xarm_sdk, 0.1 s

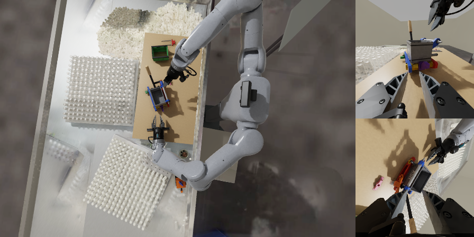R 428 -76 242, 42 45 -79, 36 71 60, 33. L 469 105 119, 18 -96 -21, -98 -19 0, 26. Camera 334 175 1167, 1 -7 -100, -99 -10 0
right.set_servo_cartesian([427.8, -76.5, 241.5, 142.6, 7.6, 147.1])
right.set_gripper_position(337)
left.set_servo_cartesian([469.5, 105.2, 118.6, -179.5, -77.7, -79.6])
left.set_gripper_position(266)

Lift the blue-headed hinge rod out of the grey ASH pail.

right.set_servo_cartesian([430.0, -106.4, 235.1, 136.6, -3.5, 133.7])
right.set_gripper_position(339)
left.set_servo_cartesian([469.2, 104.9, 118.4, -179.6, -77.7, -79.4])
left.set_gripper_position(276)
